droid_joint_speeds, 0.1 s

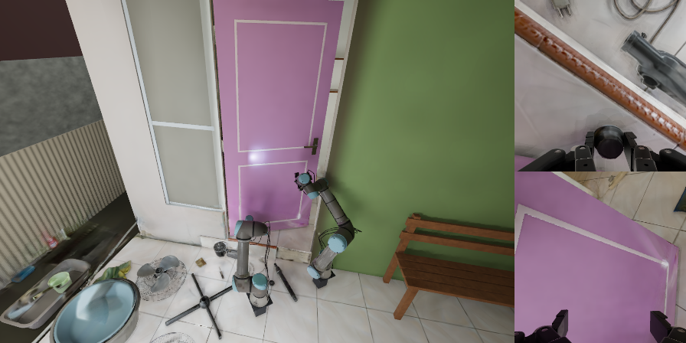R joints 111 -106 62 -87 -125 -72, 366 -184 919, 71 -34 -62, -66 1 -75, 88. L joints 63 -63 109 -149 -84 -26, 625 169 196, 24 0 -97, 0 100 0, 35. Camera -954 787 1932, 79 -36 -50, -40 -91 2

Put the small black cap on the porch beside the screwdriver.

[0.00, 0.00, 0.00, 0.00, 0.00, 0.00, 0.00, 0.16, -0.46, 0.30, 0.14, -0.04, 0.16, 1.00]
